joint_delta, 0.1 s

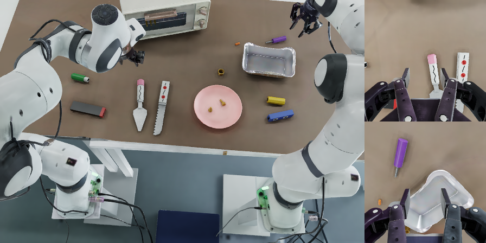R joints -5 18 -1 -95 7 107 42, 625 -437 134, -9 15 -99, -76 -64 -2, 46. L joints -17 -30 -14 -148 -4 132 -21, 394 222 167, 22 -2 -98, -6 -100 1, 55. Camera -223 -1 1111, 38 1 -92, 7 -100 2

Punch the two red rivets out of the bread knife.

R503572497559524518584501 L474456447424487570433501
